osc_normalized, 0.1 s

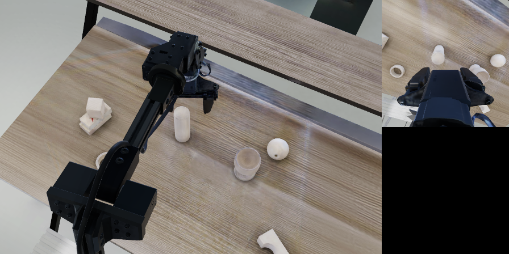R 356 56 147, 3 -3 -100, 42 -90 4, 56. Camera -2 -134 810, 42 22 -88, 46 -89 0

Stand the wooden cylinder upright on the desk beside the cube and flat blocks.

[0.012, 0.022, -0.024, 0.009, 0.010, 0.011, -1.00]
